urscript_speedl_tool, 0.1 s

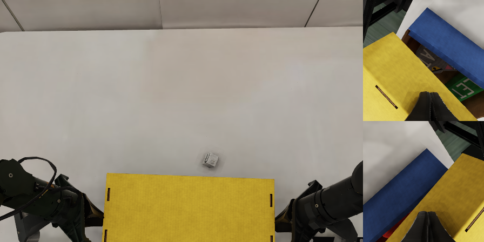R 173 746 99, -51 84 -15, -47 -42 -77, 0. L -177 729 111, 52 85 -12, -46 40 80, 0. Camera 857, -2 92 40, 100 2 0

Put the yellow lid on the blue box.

speedl(in_tool([0.013, -0.021, 0.028, 0.00, 0.01, -0.04]), a=5) # right
rq_move(255) # right
speedl(in_tool([0.002, 0.010, 0.020, 0.05, -0.01, -0.06]), a=5) # left
rq_move(255) # left
